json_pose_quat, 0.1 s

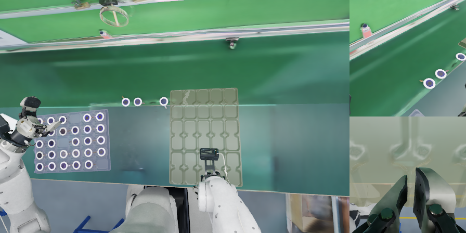R 257 -249 78, 0 -1 -100, 1 -100 1, 5. L 519 312 301, 76 -64 -11, -64 -77 0, 126. Camera 453 -205 835, 6 15 -99, 0 -99 -15
{"right": {"position": [0.257, -0.249, 0.078], "rotation": [0.003, 1.000, 0.007, -0.002], "gripper": 0.005}, "left": {"position": [0.519, 0.312, 0.301], "rotation": [0.227, 0.700, -0.254, 0.628], "gripper": 0.126}}

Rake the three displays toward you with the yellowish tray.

{"right": {"position": [0.251, -0.281, 0.063], "rotation": [-0.001, 1.000, 0.003, 0.011], "gripper": 0.000}, "left": {"rotation": [0.228, 0.699, -0.254, 0.628]}}
